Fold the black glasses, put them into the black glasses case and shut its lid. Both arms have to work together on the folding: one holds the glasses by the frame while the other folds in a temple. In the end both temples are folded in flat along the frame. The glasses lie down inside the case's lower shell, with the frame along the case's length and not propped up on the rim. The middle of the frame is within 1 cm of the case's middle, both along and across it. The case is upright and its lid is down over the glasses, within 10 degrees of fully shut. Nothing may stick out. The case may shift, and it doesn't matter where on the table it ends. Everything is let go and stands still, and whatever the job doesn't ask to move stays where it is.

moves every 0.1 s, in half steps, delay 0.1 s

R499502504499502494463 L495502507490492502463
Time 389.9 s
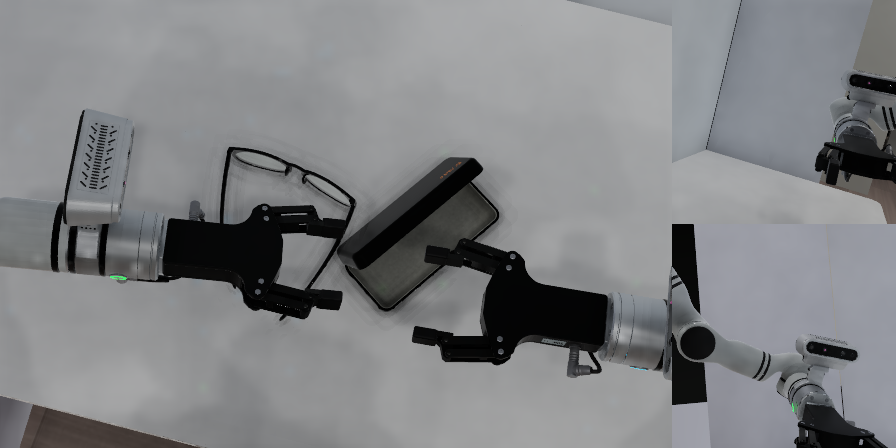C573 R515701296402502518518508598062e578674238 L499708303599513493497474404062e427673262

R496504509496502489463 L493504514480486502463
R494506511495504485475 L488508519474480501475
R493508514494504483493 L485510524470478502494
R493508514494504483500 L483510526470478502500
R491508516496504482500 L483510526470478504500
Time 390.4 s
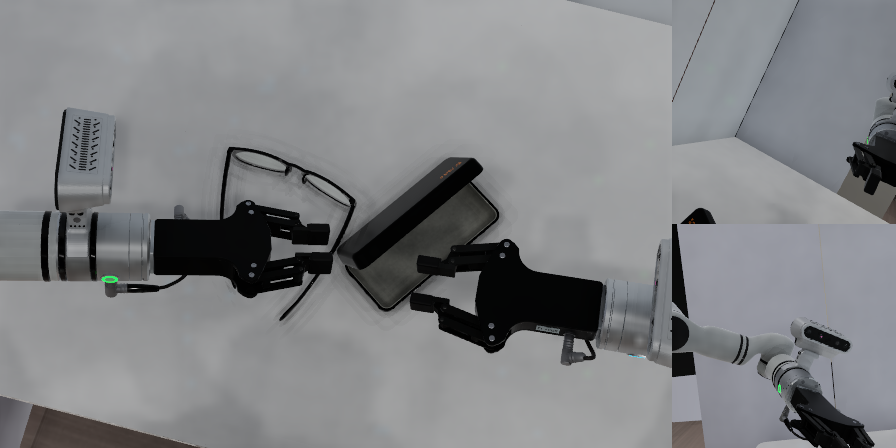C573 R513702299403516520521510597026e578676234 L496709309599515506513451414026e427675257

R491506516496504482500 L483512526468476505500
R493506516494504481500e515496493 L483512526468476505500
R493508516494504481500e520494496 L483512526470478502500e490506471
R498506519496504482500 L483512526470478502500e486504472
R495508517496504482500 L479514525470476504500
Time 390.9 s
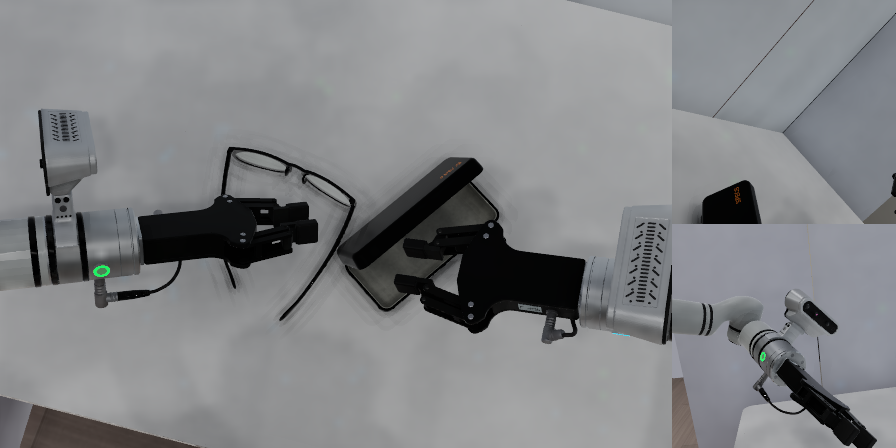C573 R511704303408532522526511596026e579676233 L492712315595522520530429436026e426677250

R494506518496504480500 L481512526471476506500
R494506518496502480500 L485514524468478505500
R494504518496502480500 L485512524470478504500
R494504518496504480500 L485514524470478504500e483498485
R494504518496504482500e517484521 L487514523470478504500e477496488
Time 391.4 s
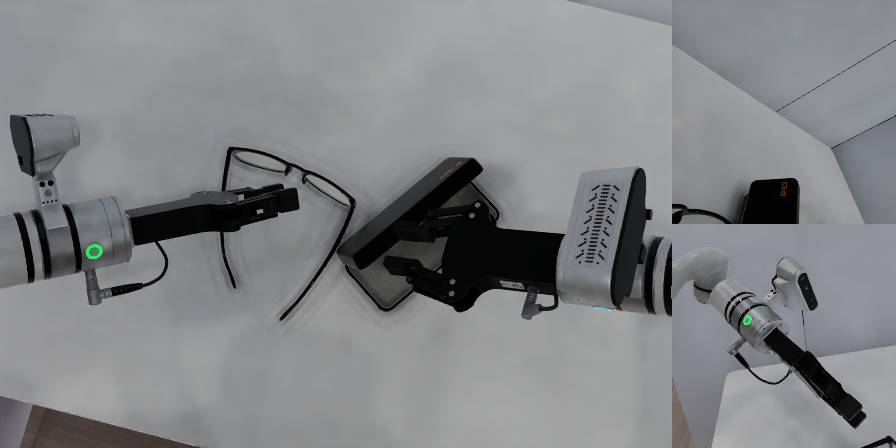C573 R509705307415548522532512594026e580674237 L488715322589533531543416467026e425678246

R494506518496502482500e516480525 L479516527470478504500
R496504519496502480500 L481516526470478504500
R494502518496502480500 L485516524471480506500
R494502518496502480500 L487514523471480506500
R494504518496504482500 L485514526470480504500e478490513
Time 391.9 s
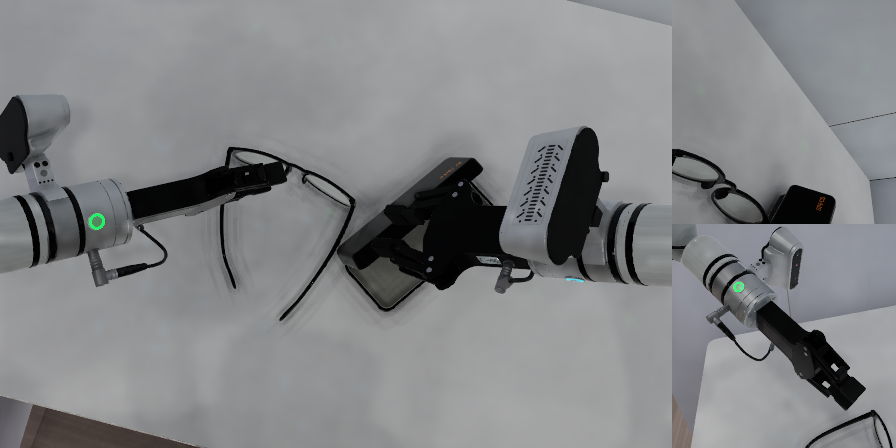C573 R508707312425563522537512592026e582670244 L483719328580547537549413503026e422677246

R492504518496502482500 L485514526472480504500e475488516
R493504516496502480500 L481516526473478506500
R494502518496502480500 L485518526471478506500
R493504516496502480500 L489516525471480506500
R494504518496502480500 L489516525471480506500
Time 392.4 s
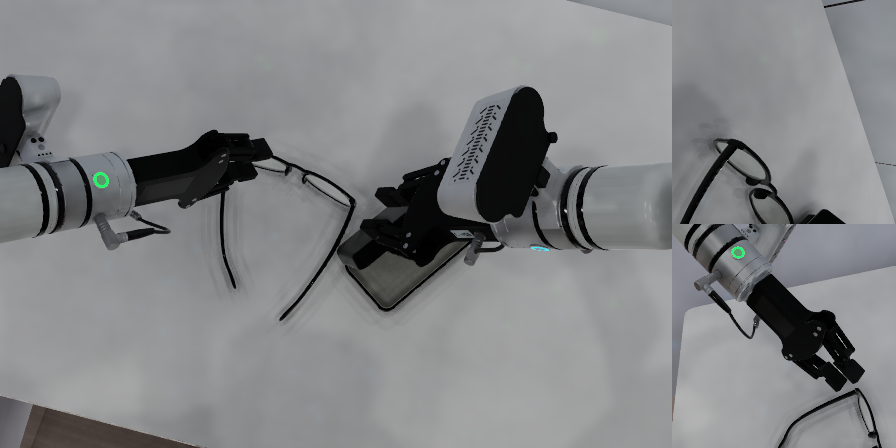C573 R506708316437575521542510590026e579664254 L479724334571560537548420537026e420675251

R493504516496502480500 L488520521470480504500
R492502518496502482500 L490522521470482504500
R491504516494502483500 L490522521470480504500e495478546
R491504514494502481500 L492520522470480504500e500478547
R491502514494502481500 L490524521471480506500
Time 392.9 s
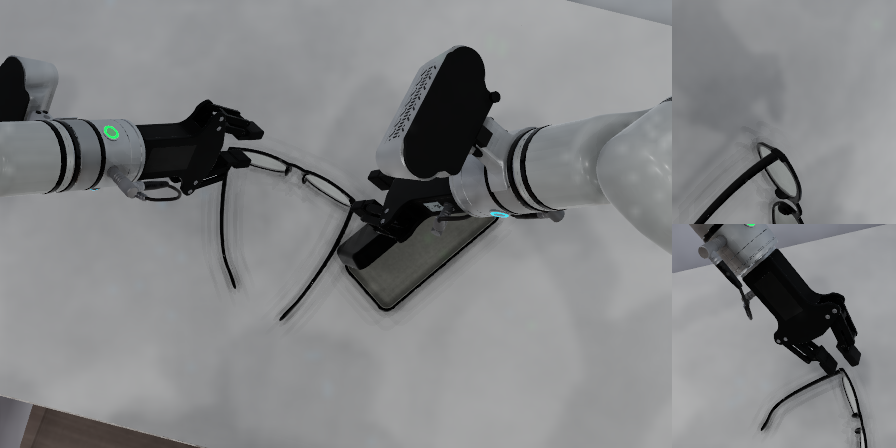C573 R504710320451585518546508588026e572657263 L477730339562572531539437567026e420671262

R489502517496502482500 L494524518469480507500
R491502514496502482500 L497524515470482504500
R492502510495502485500 L501520512476484503500
R493500508498500488500 L500514510482486502500
R497500505498500490500 L501512506484490503500
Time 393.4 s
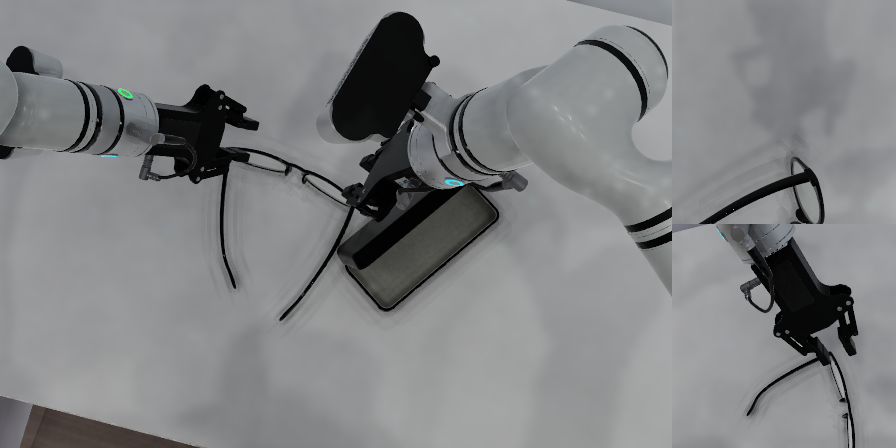C573 R503710323463592516549505587026e564649270 L476736343555580522528457586026e424665272

R498500502496502493500 L501512506486490503500
R498500502498502492500 L503510505486492501500
R498500502499500494500 L501508504490494500500
R498500500 L503504505
L503508503
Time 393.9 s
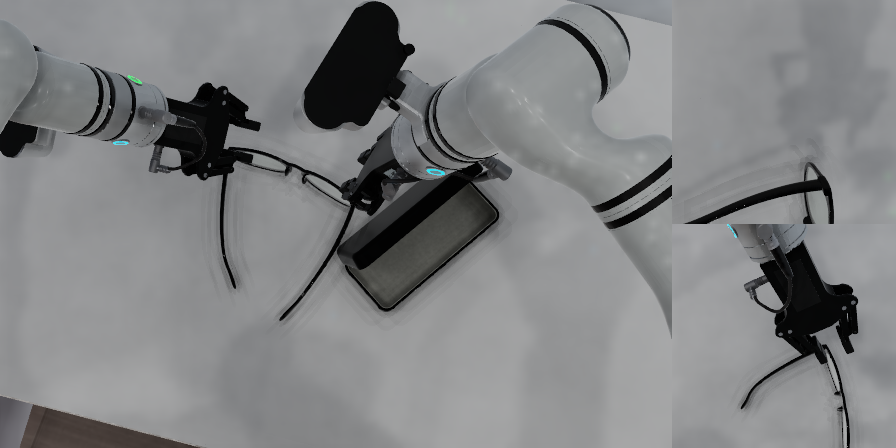C573 R503710324468594514550503587026e561646272 L476738343553583518523466591026e427662277

L503506503
L504500501
L504498501
hold
hold
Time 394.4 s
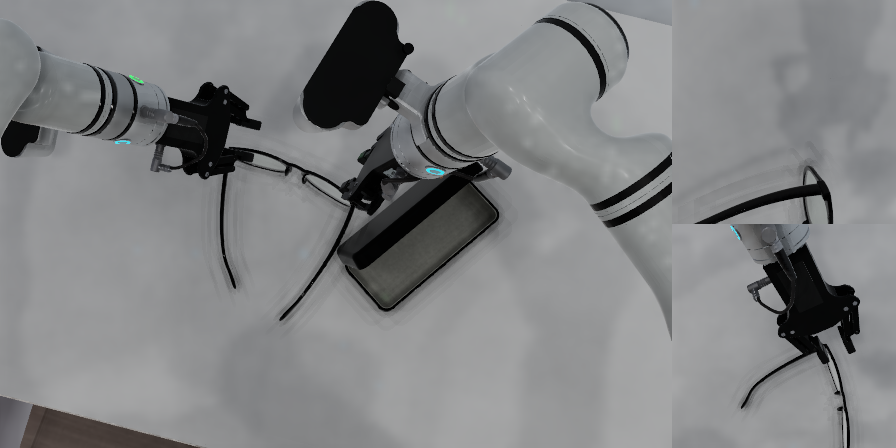C573 R503710324468594514550504587026e560646273 L476739344553583518523466591026e427662278

hold
L504518499500498500500
L506536501500496500500
L510538498
L511530502500498500500
L509520502
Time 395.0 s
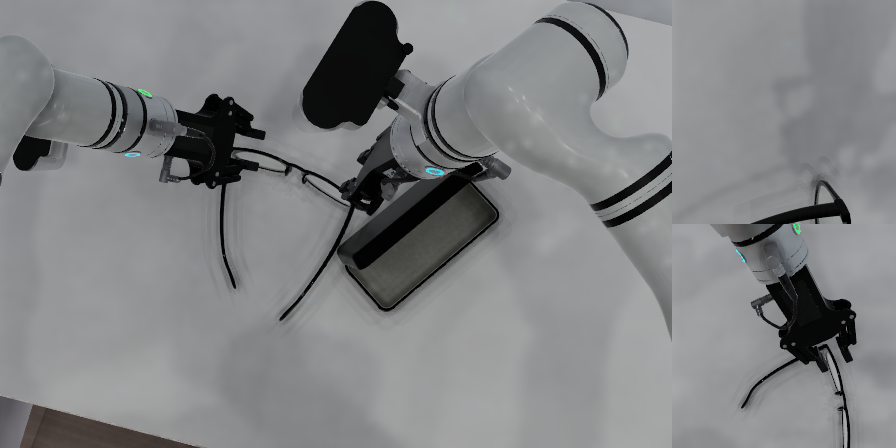C573 R503710324468594514550504587026e560646273 L477746343552583519521466592026e429662278

L507512503
L505504503500498500474
L502500502500498500474
L500500500502500500485
L498502498500502500494
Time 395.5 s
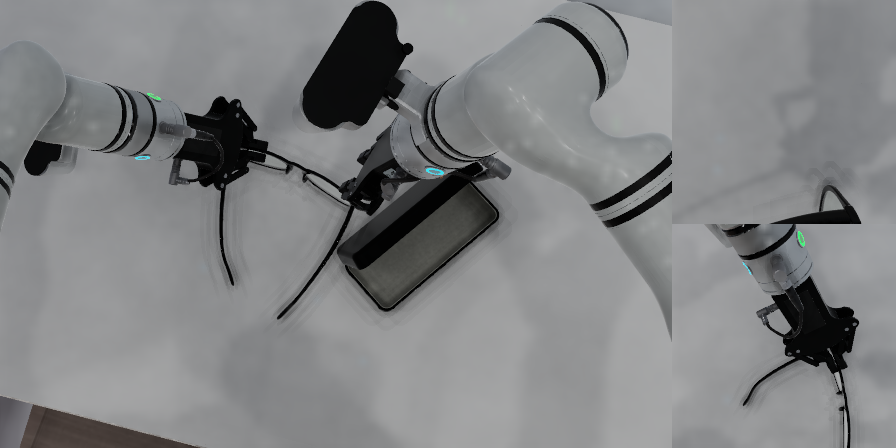C573 R503710324468594514550504587026e560646273 L478747344553583519520466592006e431662278

L498502498500502502494
L498502500500500502494
L500472498
L499442496
L498456498
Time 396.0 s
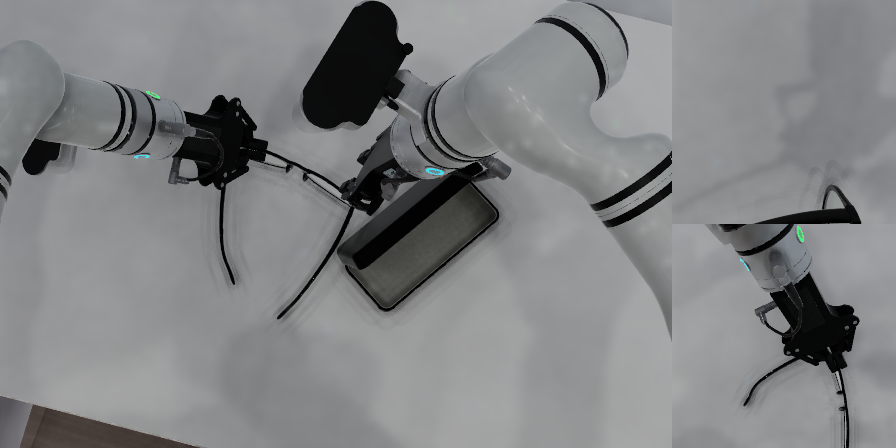C573 R503710324468594514550504587026e560646273 L479742344553583519520466592004e429663277

R488506502 L496460491500504502500
R475510505 L502444479498506500500
R469508507 L503432485502508500500
R482504504 L498462490
R481506506e489486506 L501474484500504500497
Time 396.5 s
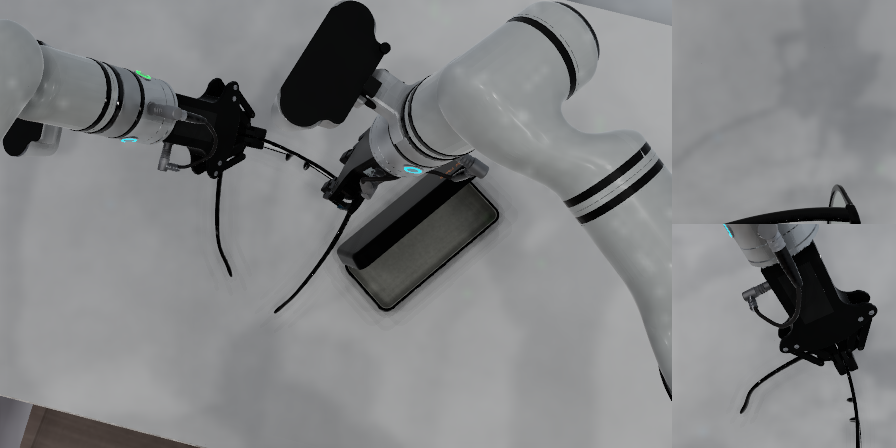C573 R498712324468594514550504587026e556645273 L479730341553583518524465591004e425664275

R477510507e483484508 L503472475498506498497
R473504510 L503470475500506498497
R479506507 L502476481500504500497
R482504504 L501482485
R486504503 L501486487500504500497
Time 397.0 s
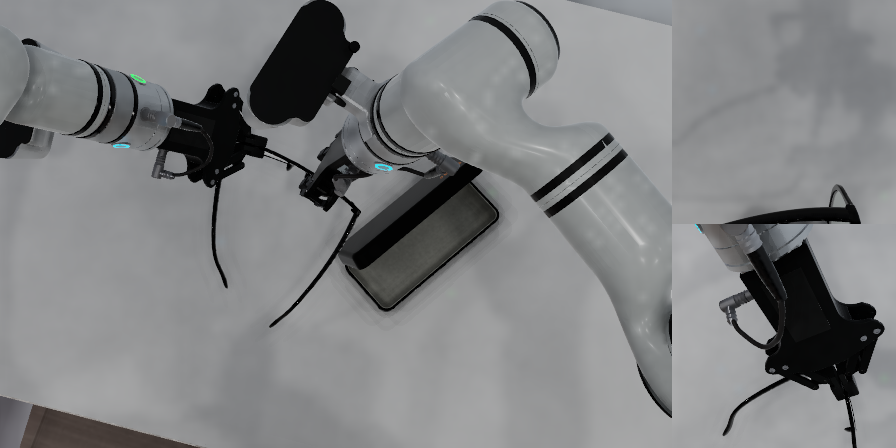C573 R493714326468594514550504587026e553643274 L480724336554582515527466590004e423664273

R488502502 L501492487
R490502502 L503492487500504498497
R491502504 L503492485
R491504504 L503492487498504500497
R489502504 L503492487
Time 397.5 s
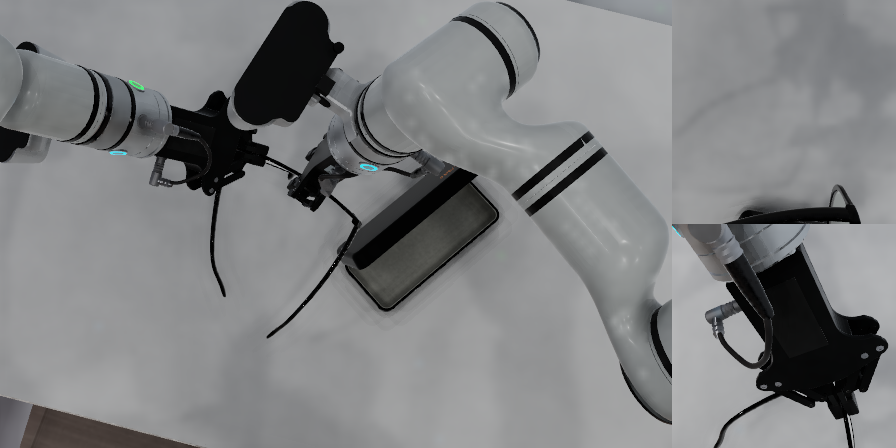C573 R491715326469594514550504587026e550642274 L481722333555582513529466589004e422665272

R493500504e497486505 L503494493
R497500503e501488504 L499498496
R501498506 L500500498
R503498503
hold
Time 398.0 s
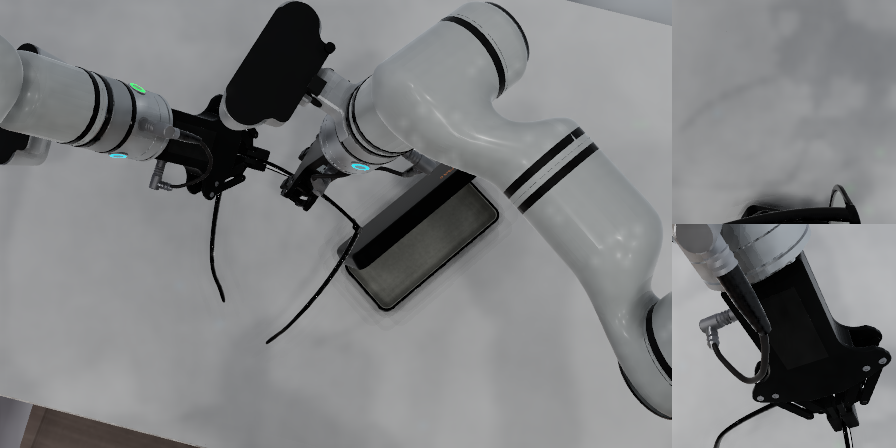C573 R489715326468594514549504587026e550641275 L481722332555582513529466589004e422665272

hold
hold
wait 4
R496516501503502497500
R494532501505502495500
R494538499507502494500
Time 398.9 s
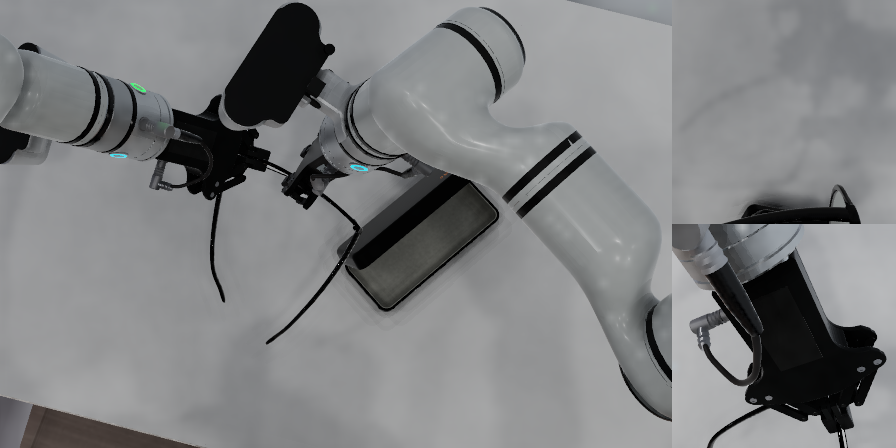C573 R489718327470594516550501586026e550642274 L481721332555582513530466589004e422664272

R495532503509504494500
R496522501509502494500
R496512499507502496500
R498506500504500499474e505496503
R498504500502500500474e503492503
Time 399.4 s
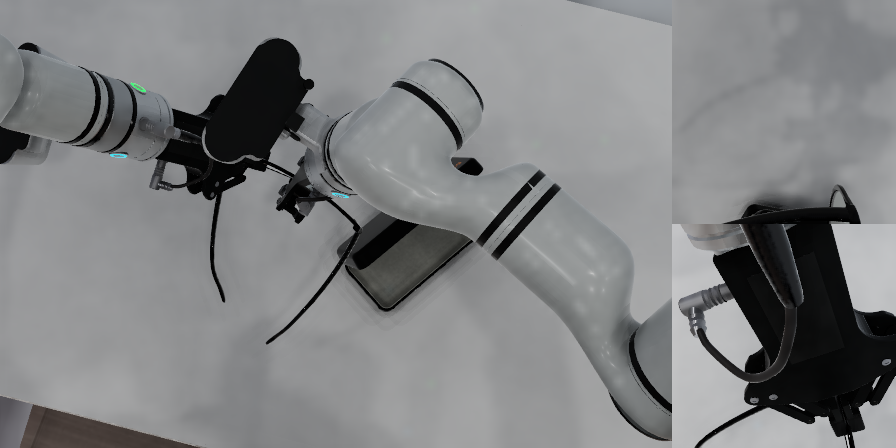C573 R489723327475594523552494585015e549645273 L481721332555582513530466589004e422664272

R499498504500500500486
R498496502500500500495
R498496500500500500495
R498498500500500500495
L498500500502502500514
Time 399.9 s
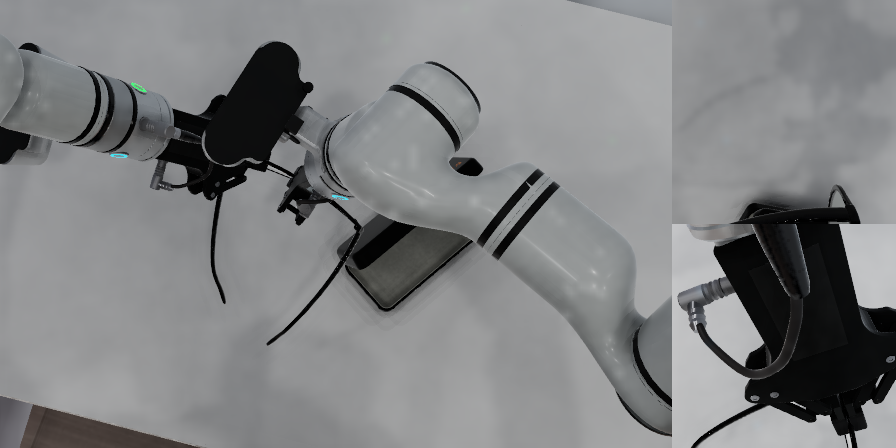C573 R489723327475594523553493585005e549645273 L481721332555582513530466589004e422664272

L498500500500502500513
L500500500500500498509
hold
hold
hold
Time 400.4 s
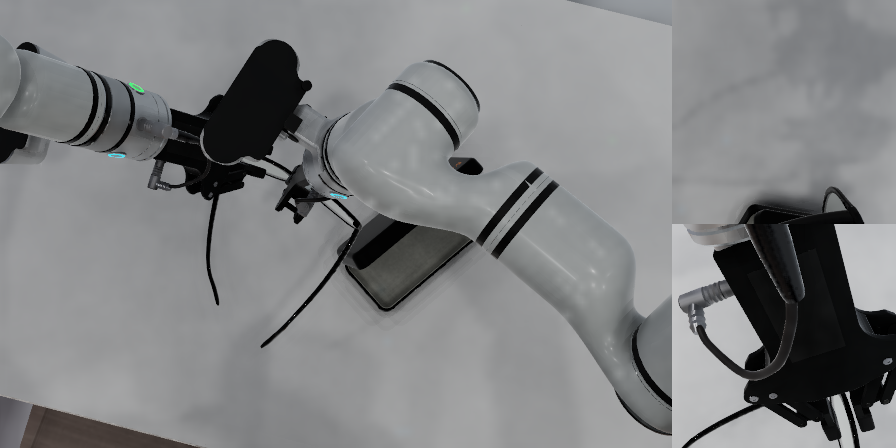C573 R489723328475594523553493585004e549644273 L481721332556582513530466589015e421664272

L491486498
L481472496
L475476497507508505500
L478486501516516509500
L477492499521522512484
L475496497523526512484
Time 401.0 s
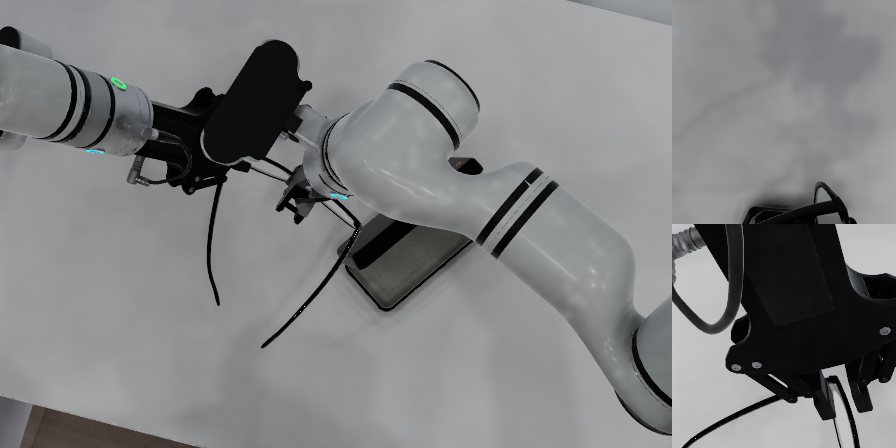C573 R489723327475594523553493585004e549644273 L477716332554583515541458581007e418663271

Re507488505 L474498495525526511493
Re508488507 L476498495525526511500
R501496506 L476500495525526513500
L474500495525526513500
L476500493525526511500
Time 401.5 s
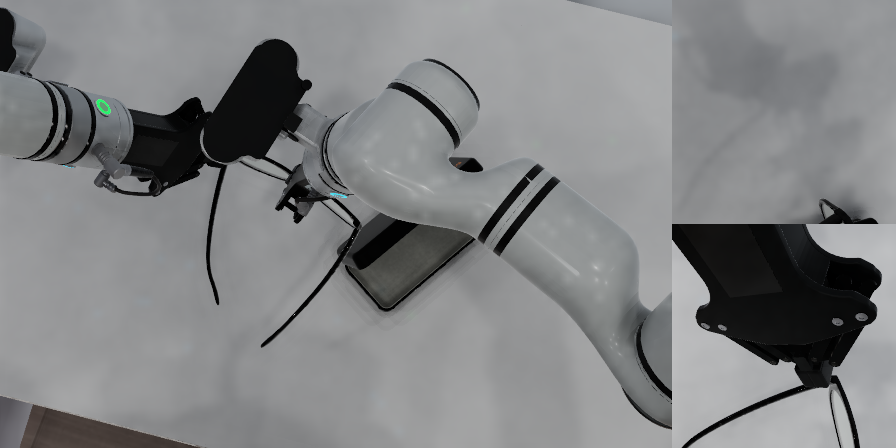C573 R489723328475594523553493585004e549643274 L471715330550584522563447557000e413664267

L476502493525524511500
L478504490525524511500
L476504491525526511500
L476504491525526511500
Re507488505 L478506490525526511500
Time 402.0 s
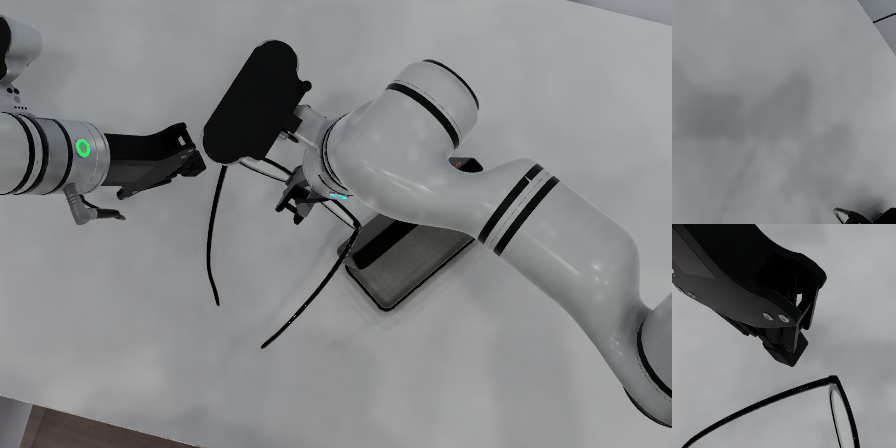C573 R489723327475594523553493585004e550642274 L466715329548582530579444526000e408665259

Re508486507 L479506490525526511500
L481506488525524511500
L481508488525524511500
L481510488525526511500
L481510488525526511500
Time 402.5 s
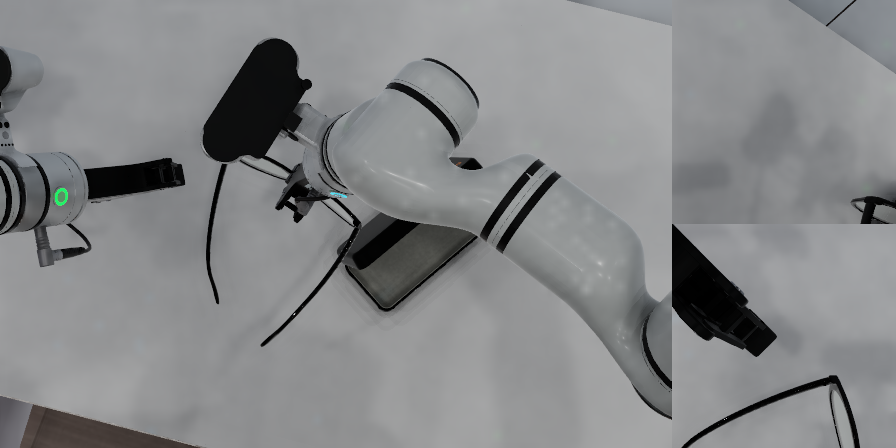C573 R489723328475594523553493585004e550641275 L462717326548579538587451492000e404666248

L483510485525524511500e494506454
L483510485523524512500e498506453
L486512484522524510500
L489510486524526509500
L490514484524526509500
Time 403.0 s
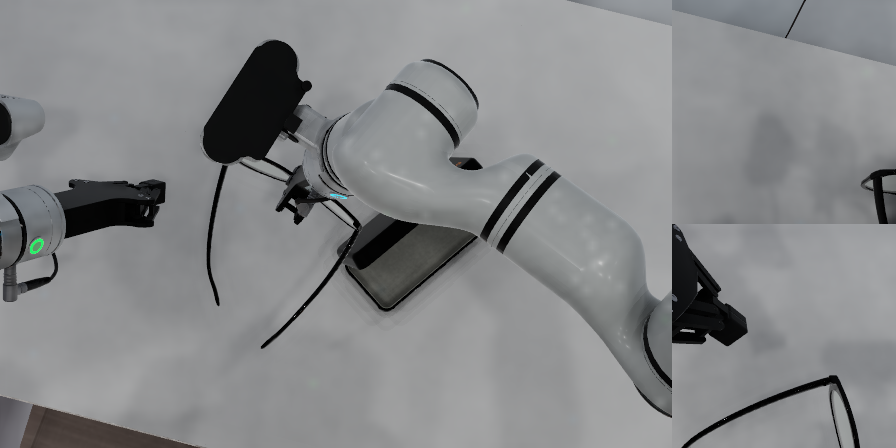C573 R489723327475594523553493585004e550641275 L458719323550575543585466461000e402667237

Re505490505 L490514484524524509500
Re505488505 L488516484523524512500
L492516483522524510500
L495514485520522508500
L496514489513512505500
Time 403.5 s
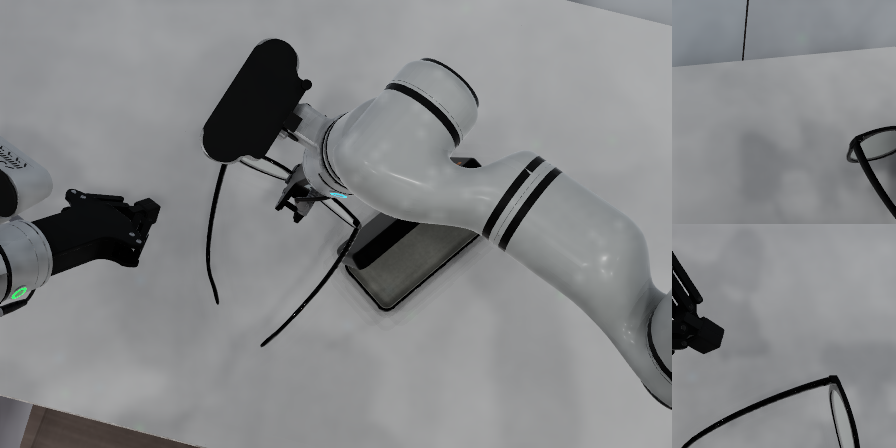C573 R489722328475594523553493585004e550640275 L457722319554569547575485436000e401666228

L498510492513514505500
L500512490518518506500
L500510490513514505500
L500510490511514506500
L502510491516518507500
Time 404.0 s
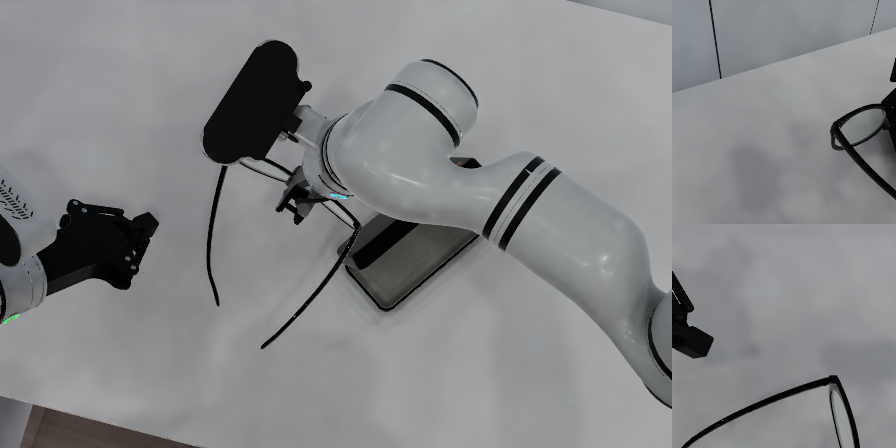C573 R489723327475594523553493585004e550639275 L457724317557566549565500424000e401666224

L499510494509510504500
L499504496
hold
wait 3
L524494507498500498500
L545484517497500497500
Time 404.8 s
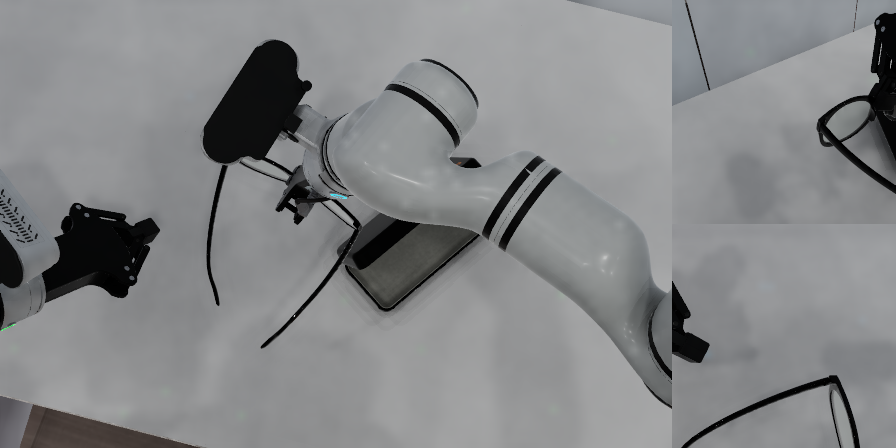C573 R489723327475594523553493585004e550639275 L457725317558565549563503422000e402666224

L557488519
L556502515
L564502503
L571494497
L566494502
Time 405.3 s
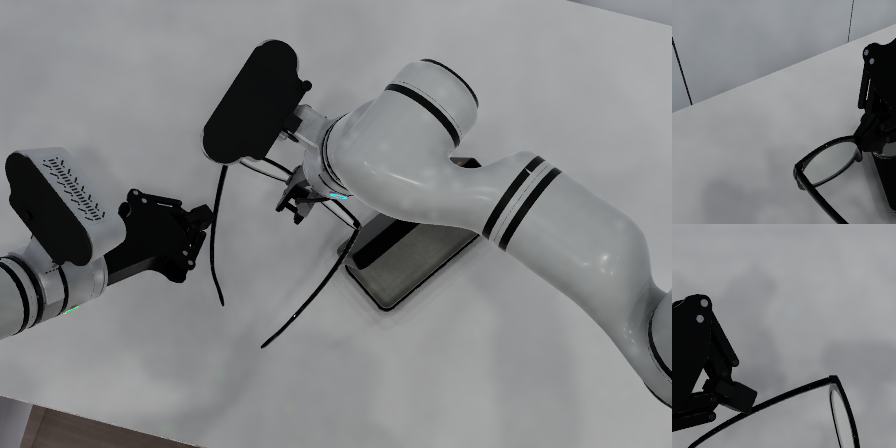C573 R489723327475594523553493585004e550639275 L473724319559565548562502422000e407670229

L557496510
L546496517
L541496518
L528498517
L519500512
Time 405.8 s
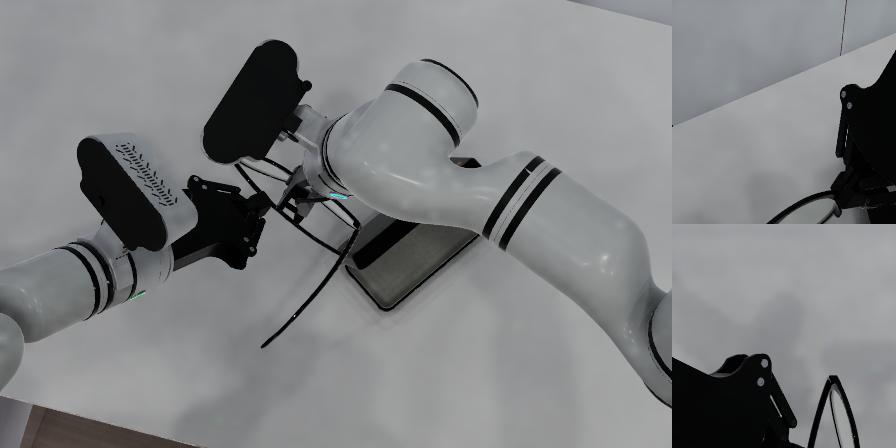C573 R489723327475594523553493585004e550639275 L484722323559564549562502422000e413674233

Re505490503 L510502508
Re505488503 L505502505
L501494484e486492493
L501486465e482490475
L505480448
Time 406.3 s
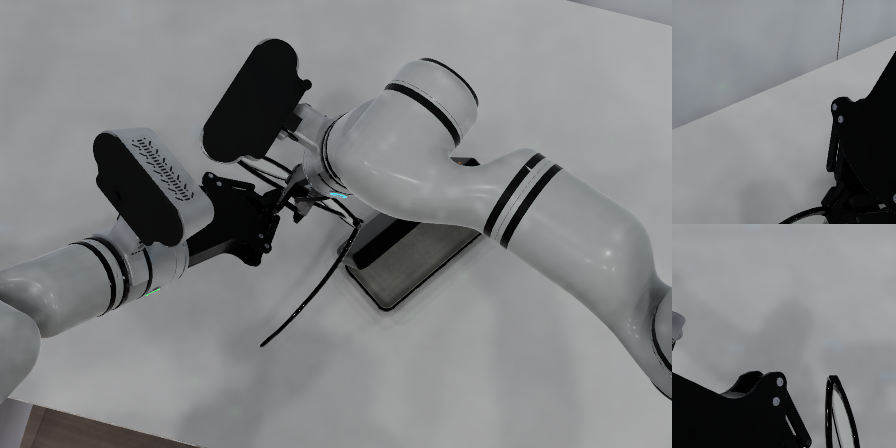C573 R489722328475594523553493585004e551638276 L486721321560564548562502421000e414675232

L514478440
L518480441
L523490444
L532500440
L538502437e518494449
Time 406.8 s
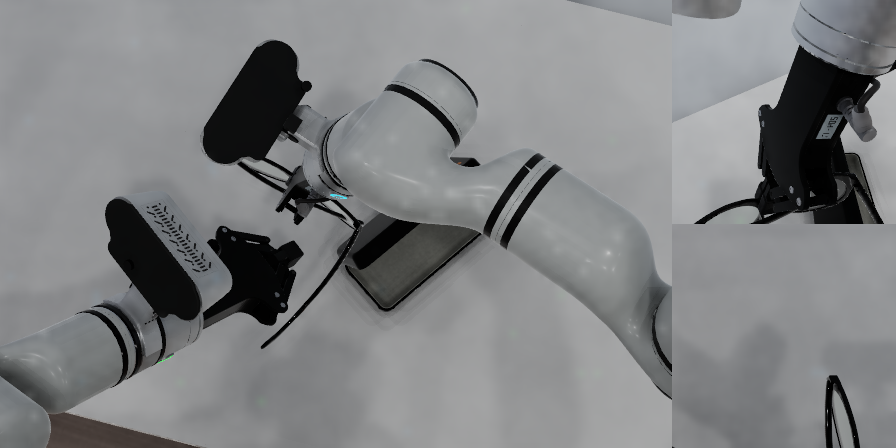C573 R489723327475594523553493585004e551638276 L492717305559564548561503421000e417674221

L521502463e497492474
L519516475
L529530471
L517532482
L491526508e472494512
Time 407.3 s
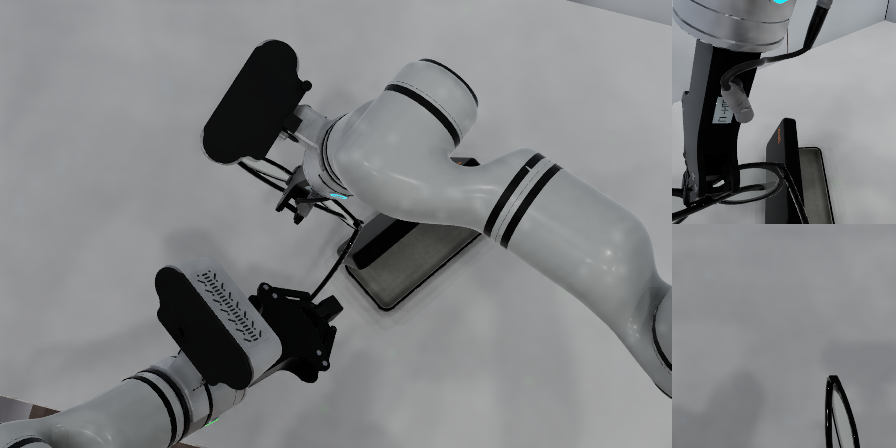C573 R489723327475594523553493585004e551638276 L499721297560564548562502421000e418673214

L461516529e442488537
Re505490503 L447506538
Re505490503 L454502534
L465502538
L466502552
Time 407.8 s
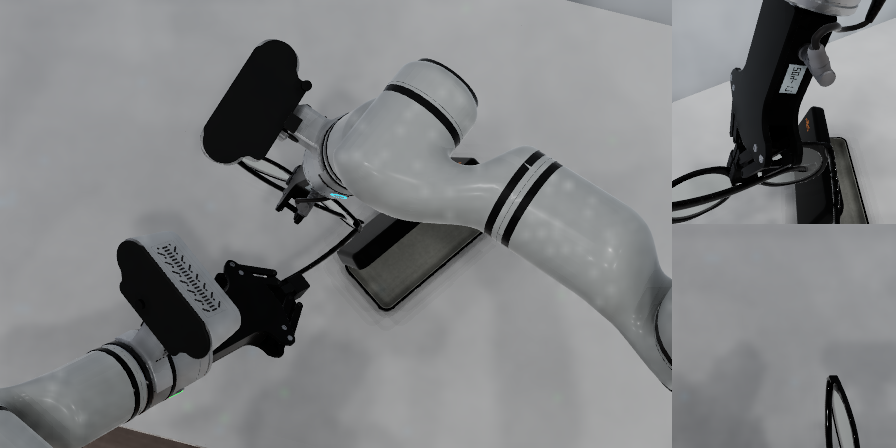C573 R489722328475594523553493585004e551637276 L490723305559565548562501422000e410671222

L473500565
L487500562
L497496554
L502496547
L505498532
